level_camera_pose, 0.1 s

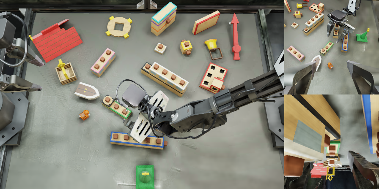R -32 795 268, -56 73 38, -54 2 -84, 54. L -236 560 281, 71 70 -1, 6 -7 -100, 54. Camera 839, 0 92 38, 100 0 0
R492699317444573538446502416054 L441640320571570499506493400054

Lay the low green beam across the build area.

R490696318441571538446500416054
